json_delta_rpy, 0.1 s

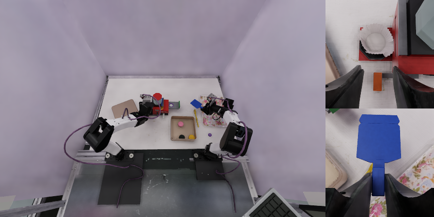R 330 -302 117, 63 62 -47, 70 -72 -2, 16. L 339 128 97, 86 0 -52, -1 -100 -2, 45. Camera -164 14 945, 51 -1 -86, 0 -100 1

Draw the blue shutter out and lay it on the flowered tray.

{"right": {"position": {"x": -2.8, "y": -8.0, "z": -4.0}, "rotation": {"roll": -0.1, "pitch": 0.2, "yaw": -4.0}, "grip": 0.00}, "left": {"position": {"x": -8.8, "y": 1.0, "z": 3.8}, "rotation": {"roll": -0.1, "pitch": 0.8, "yaw": 0.2}}}
